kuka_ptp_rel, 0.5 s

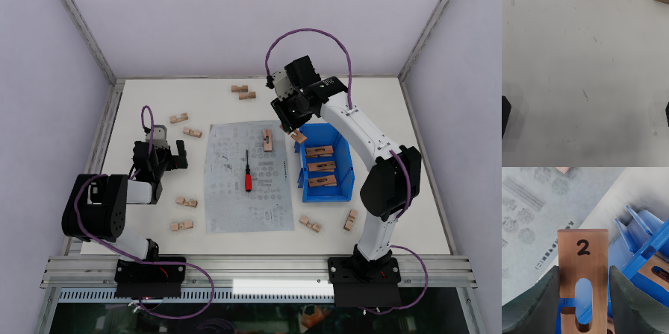R joints 27 107 102 -54 -6 -11, 386 -95 186, 42 33 -85, 65 -76 2, 28. L joints -2 90 22 46 3 -1, 379 286 47, 92 -6 -38, -5 -100 4, 87. Camera -173 1 948, 48 2 -88, 1 -100 -2

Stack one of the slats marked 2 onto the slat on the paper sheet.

R: PTP_REL {A1 4.70, A2 17.14, A3 3.57, A4 9.27, A5 14.83, A6 23.27}
R: GRIP(0.6)
